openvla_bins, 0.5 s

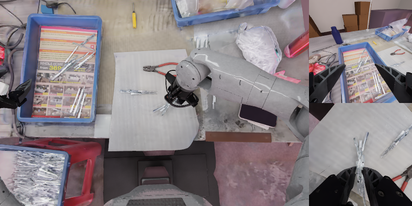R 83 -20 837, -16 33 93, -65 -75 16, 19. L -413 -75 649, 28 -64 71, 94 34 -6, 79. Camera 866, 0 -21 -98

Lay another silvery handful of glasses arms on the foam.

108 128 128 127 132 148 0 128 128 128 128 128 128 255
